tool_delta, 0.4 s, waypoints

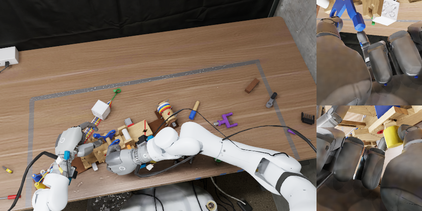R -157 1054 347, -40 63 66, 88 6 47, 21, tips -60 -148 231, -57 -177 232, -30 -145 134, -9 -147 131, 10 -153 122. L -217 1001 408, 53 76 38, -50 -8 86, 28, tips -61 149 223, -60 187 225, -30 153 127, -9 155 123, 10 161 115. Camera 1131, 0 88 47, 100 0 0

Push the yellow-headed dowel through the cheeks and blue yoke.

R501500502502500502479t500500500m500500500r500500500 L500500500500500500503t500500500i500500500r500500500
